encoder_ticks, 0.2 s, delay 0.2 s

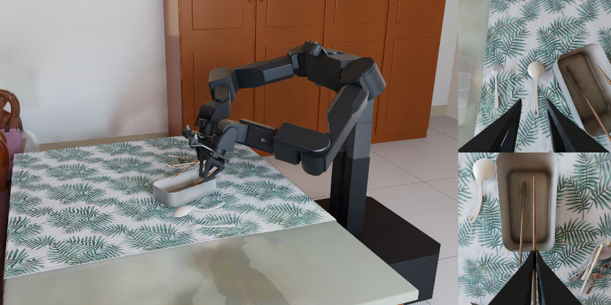R joints -75 14 91 -83 -83 -48 65, 526 -7 117, 26 10 -96, 38 -93 1, 4. L joints 56 -29 -63 87 48 51 -74, 573 183 127, 50 5 -87, 3 -100 -4, 40. Camera 1042 1681 782, -33 -88 -34, -94 35 0
1189,2204,3083,1103,1108,1507,2790,4,2691,1722,1333,3040,2598,2624,1207,40

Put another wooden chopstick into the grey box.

1216,2150,3093,1213,1105,1571,2766,0,2691,1722,1333,3040,2598,2624,1207,41
